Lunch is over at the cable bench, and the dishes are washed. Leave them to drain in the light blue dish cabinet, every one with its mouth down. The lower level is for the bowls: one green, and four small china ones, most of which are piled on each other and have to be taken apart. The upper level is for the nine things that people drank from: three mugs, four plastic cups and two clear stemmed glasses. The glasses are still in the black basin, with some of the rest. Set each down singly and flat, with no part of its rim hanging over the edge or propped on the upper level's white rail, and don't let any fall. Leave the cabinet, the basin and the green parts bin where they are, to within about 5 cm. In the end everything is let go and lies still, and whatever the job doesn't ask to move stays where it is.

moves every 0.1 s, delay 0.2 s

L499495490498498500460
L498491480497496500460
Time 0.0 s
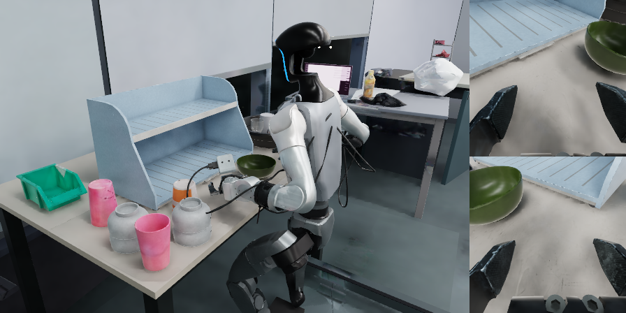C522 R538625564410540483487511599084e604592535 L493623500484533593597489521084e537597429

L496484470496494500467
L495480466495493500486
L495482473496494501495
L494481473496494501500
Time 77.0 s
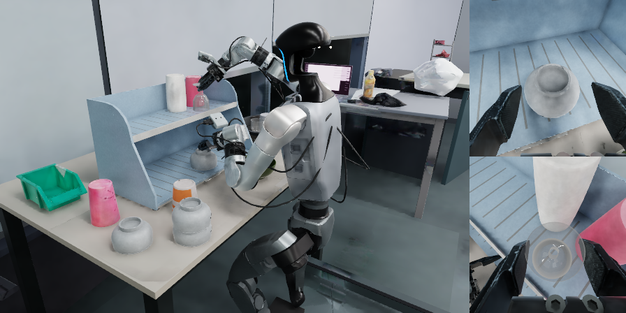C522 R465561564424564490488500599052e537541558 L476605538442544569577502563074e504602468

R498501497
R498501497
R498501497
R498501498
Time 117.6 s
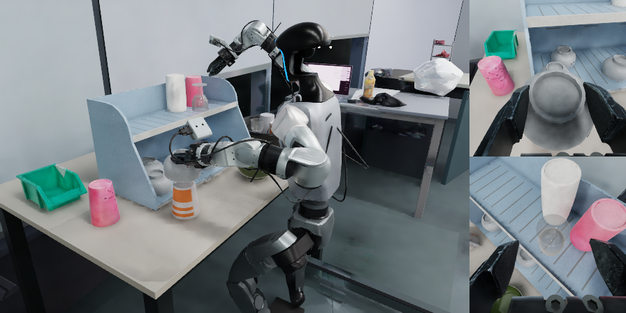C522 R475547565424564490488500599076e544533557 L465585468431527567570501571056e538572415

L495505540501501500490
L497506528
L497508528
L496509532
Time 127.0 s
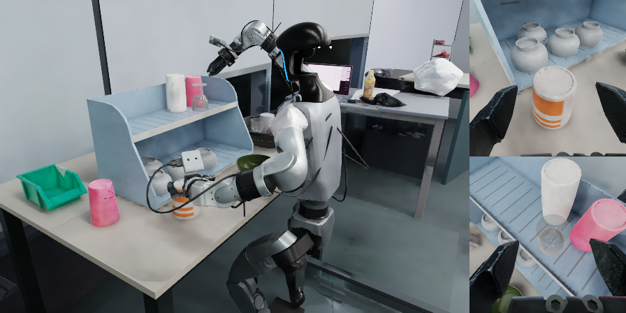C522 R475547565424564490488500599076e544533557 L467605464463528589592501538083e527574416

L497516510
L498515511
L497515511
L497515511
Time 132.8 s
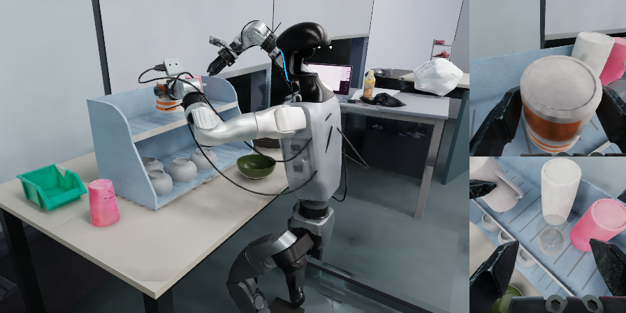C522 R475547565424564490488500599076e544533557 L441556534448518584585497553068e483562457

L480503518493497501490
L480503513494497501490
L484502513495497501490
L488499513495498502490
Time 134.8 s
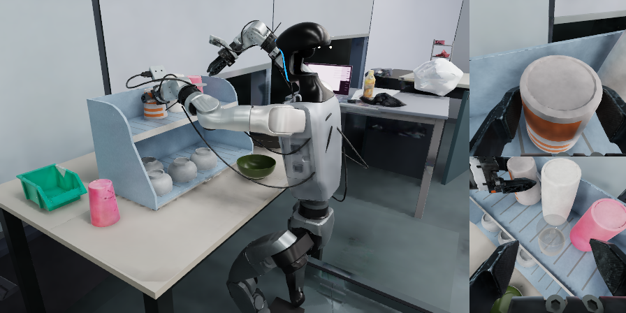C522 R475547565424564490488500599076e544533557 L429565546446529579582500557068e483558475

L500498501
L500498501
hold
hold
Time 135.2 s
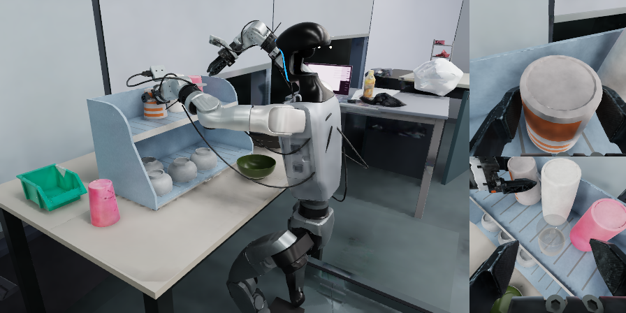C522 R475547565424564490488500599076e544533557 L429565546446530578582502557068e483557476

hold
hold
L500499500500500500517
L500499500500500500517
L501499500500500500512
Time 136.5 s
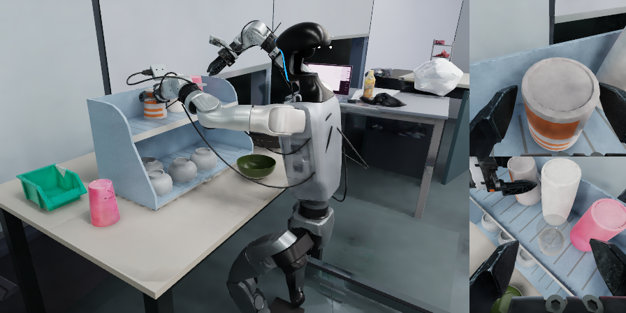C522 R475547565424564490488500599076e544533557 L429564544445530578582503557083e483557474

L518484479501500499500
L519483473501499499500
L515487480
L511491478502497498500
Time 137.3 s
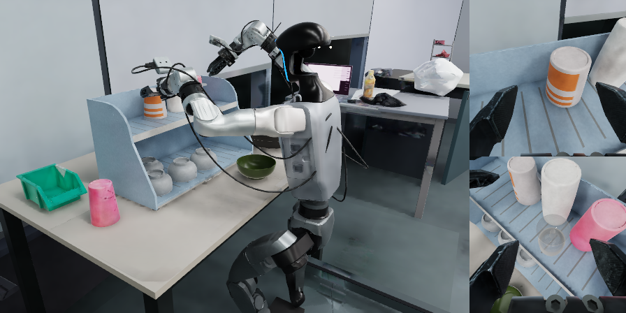C522 R475547565424564490488500599076e544533557 L435557524437531571575501566083e483558456

L500500469502493498500
L498501460502490498500
L501498475502494498500
L500499475503495499500e505509486
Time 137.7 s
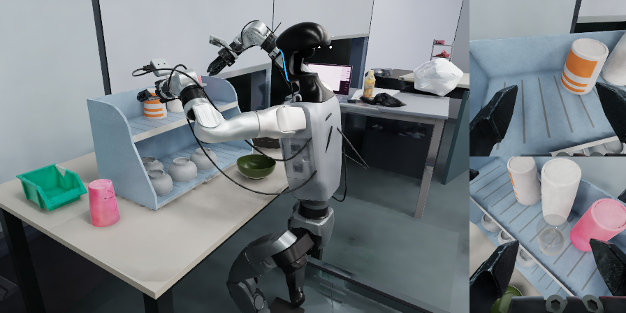C522 R475547565424564490488500599076e544533557 L435557514432531566570499572083e485560450

L497502469503494499500e508511483
L494503459502491500500
L496496471502493501500
L497498473503495501500
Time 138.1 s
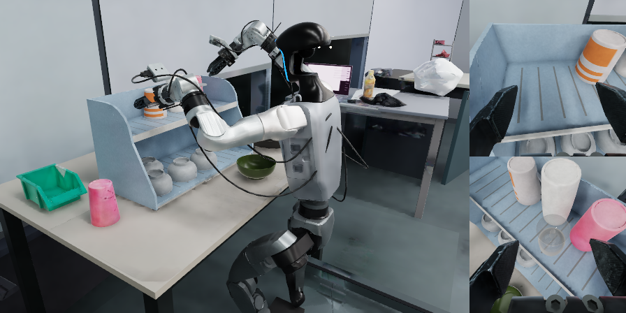C522 R475547565424564490488500599076e544533557 L434559501426532559562497578083e488562442

L495502469503494500500
L493504463502492501500e513509482
L493502466503493502500e511512486
L490503462502492503500
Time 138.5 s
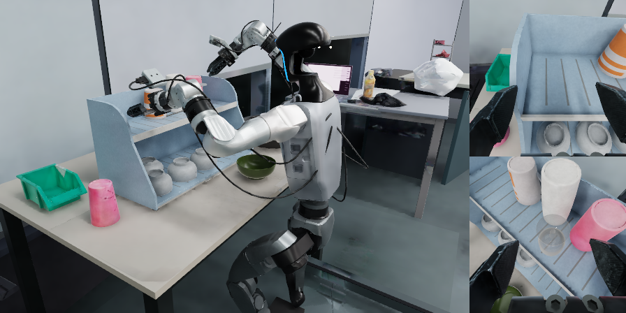C522 R475547565424564490488500599076e544533557 L432562492423533554556496583083e493563436

L488505458501491503500
L491499471501494503500
L490499472501494504500
L488508469500493503500
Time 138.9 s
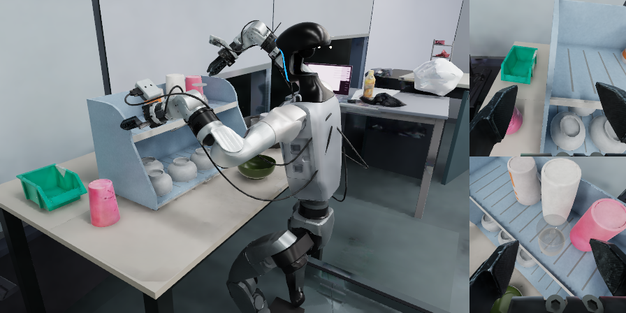C522 R475547565424564490488500599076e544533557 L430567478418532547549495587083e497568430

L485515462500490502500
L489507473500493503500
L486511477500493503500
L482518478499492503500
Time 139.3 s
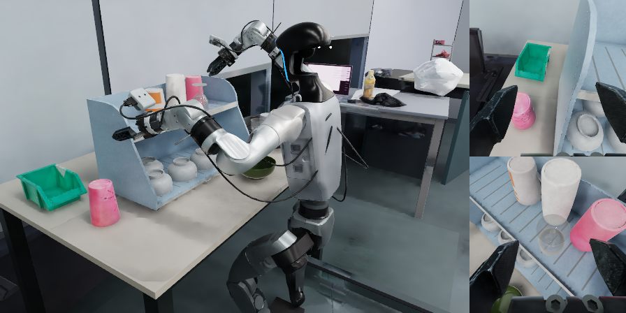C522 R475547565424564490488500599076e544533557 L427571470415532542543495590083e500571428

L478527474498490502500
L485521481497493501500
L484524486497494501500
L482527491497494501500
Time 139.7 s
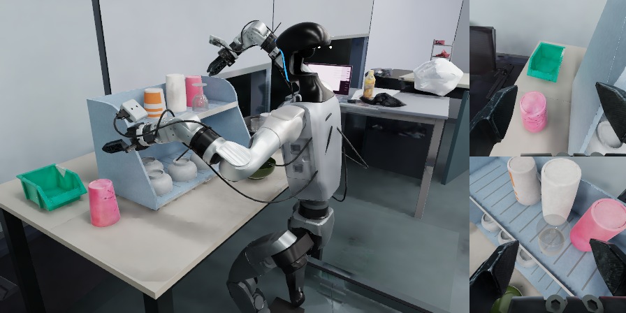C522 R475547565424564490488500599076e544533557 L421577463411530534535496594083e501575429

L480530492496493501500
L483525492496494501500
L487522493496495500500
L490518494497496500500
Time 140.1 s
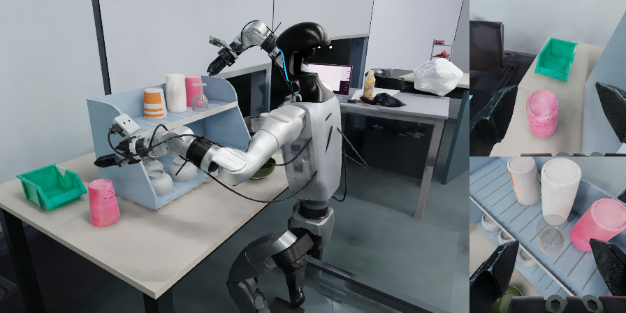C522 R475547565424564490488500599076e544533557 L414587461408530527528498596083e499579432

L492515495497497501500
L494513495498498501500
L495510496
L495508497498499501500
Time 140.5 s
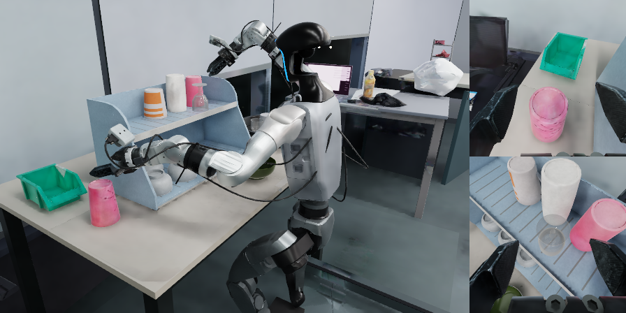C522 R475547565424564490488500599076e544533557 L412592460408530524525500597083e498581434

L495507497
L496507497498498501500
L497507497
L498505497
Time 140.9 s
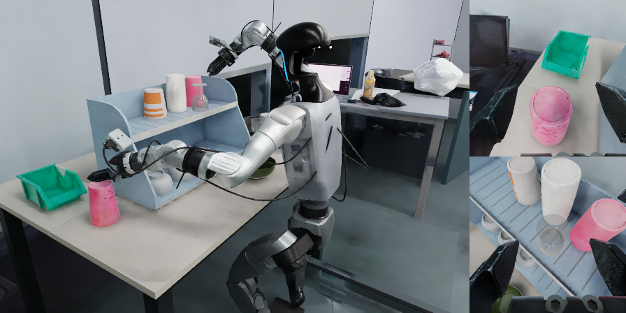C522 R475547565424564490488500599076e544533557 L410596460407530522523500597083e497582436

L499502497
L500500498
hold
hold
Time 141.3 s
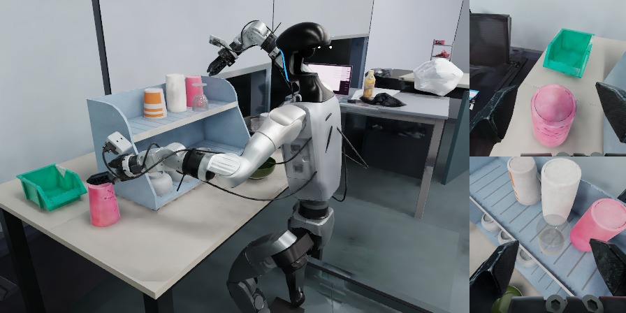C522 R475547565424564490488500599076e544533557 L409597459407530521522501597083e497583437

L498506499
L497513499
L496518498
L496518498
L496517499
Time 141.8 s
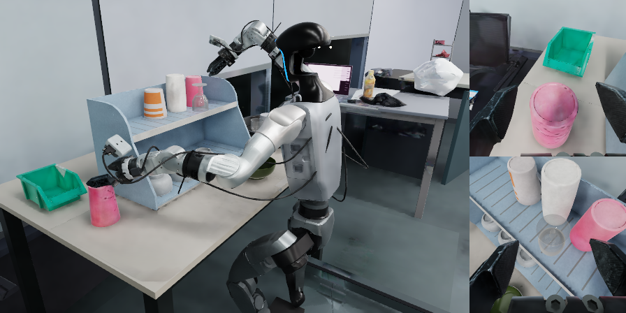C522 R475547565424564490488500599076e544533557 L409600459407530521523501597083e497584438

L497517499
L497516499
L497515499
L497514500
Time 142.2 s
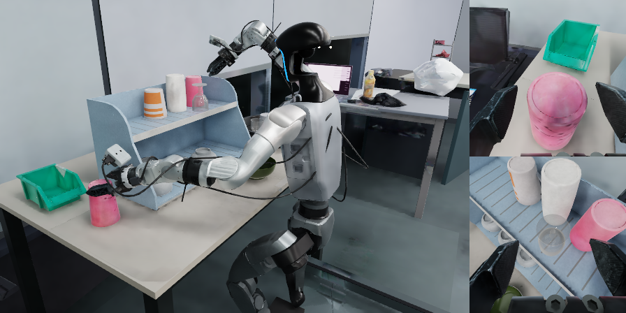C522 R475547565424564490488500599076e544533557 L407606459407530521522501597083e496586441

L498514500
L499511499
L499509499
L500505500498500500464
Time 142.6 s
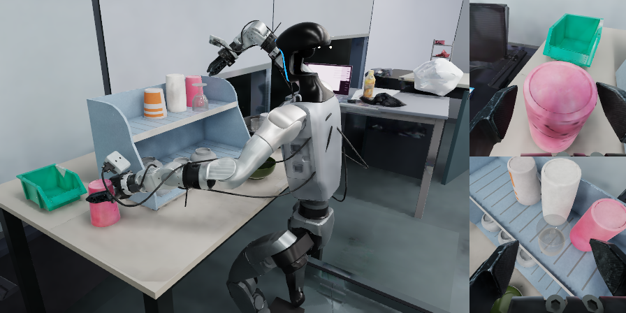C522 R475547565424564490488500599076e544533557 L407611459407530521522501598083e496587443

L500503501499500500464
L501501501499501500478
L501501501499501500483
L501501501499501500483
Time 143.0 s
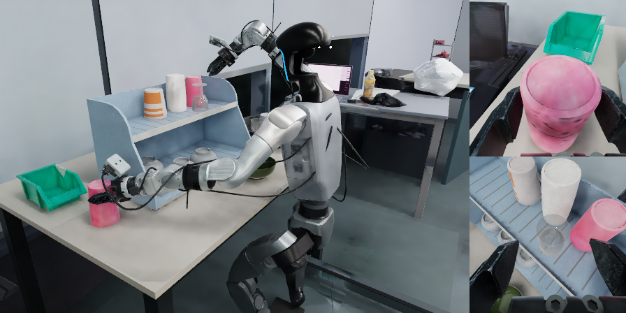C522 R475547565424564490488500599076e544533557 L406612459407530521522501598065e495588444

L500501500499500500483
L500496500
L500492500
L501485501
L500479499
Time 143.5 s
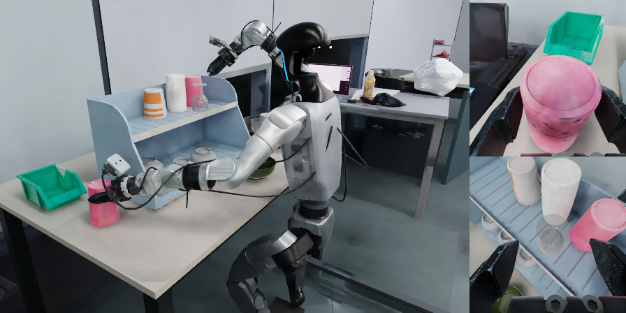C522 R475547565424564490488500599076e544533557 L406611460407530521523502597065e495587443

L500474500
L500471500
L500481500
L500490500
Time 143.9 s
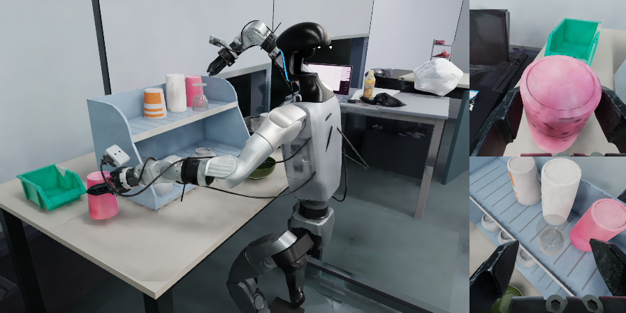C522 R475547565424564490488500599076e544533557 L406605460407530521523504597065e495585441

L499496499
L499495499
L499495499
L499495499
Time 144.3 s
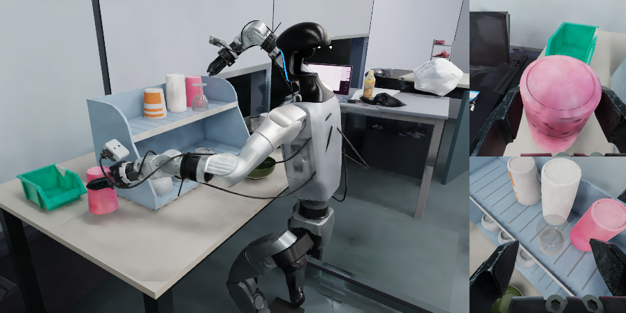C522 R475547565424564490488500599076e544533557 L407602460407531521523504597065e495584440

L499496499
L499497500
hold
hold
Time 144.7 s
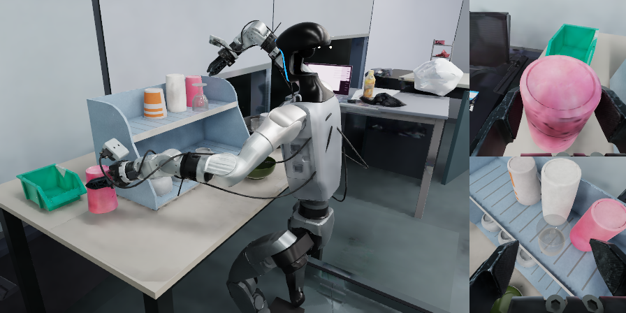C522 R475547565424564490488500599076e544533557 L406601460407530521523503597065e495584440

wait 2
L501489500
L502477500
L504462503499501500490
L505455505
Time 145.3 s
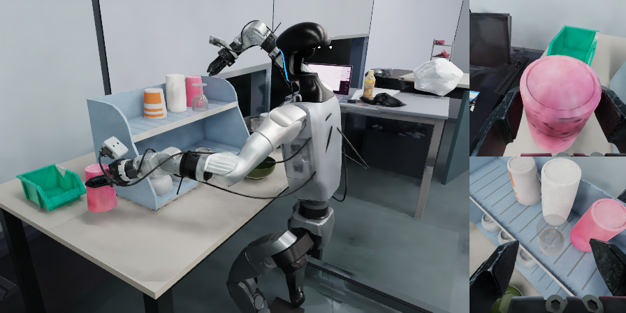C522 R475547565424564490488500599076e544533557 L406599459407530520522503597065e495582439

L507448506500502499490
L508445506500502498490
L510444507499502498490
L511447508499502498490
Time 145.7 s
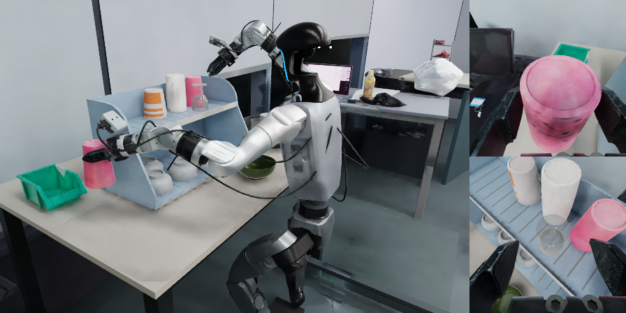C522 R475547565424564490488500599076e544533557 L408577461407528521524504597065e493572437

L513452510498502497490
L513455511498502496490
L514460513498502495490
L514466514497501495490
